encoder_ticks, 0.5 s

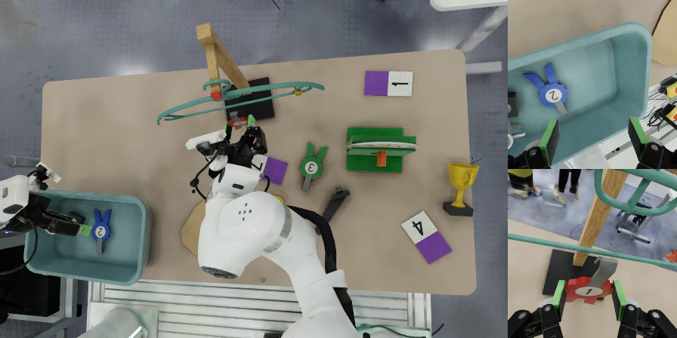R joints 45 12 -10 -117 -97 153 103, 612 -37 139, 87 3 -49, 18 -95 25, 58. L joints -29 -23 30 -137 -8 103 18, 366 358 152, -26 -30 -92, -21 -91 36, 80. Camera 467 -210 860, 5 19 -98, 1 -98 -19
2559,2187,1929,712,939,3785,3217,58,1716,1791,2394,489,1960,3219,2250,80

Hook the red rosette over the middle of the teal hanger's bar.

2560,2187,1929,713,939,3785,3218,18,1809,1678,2283,315,2087,3388,2003,80
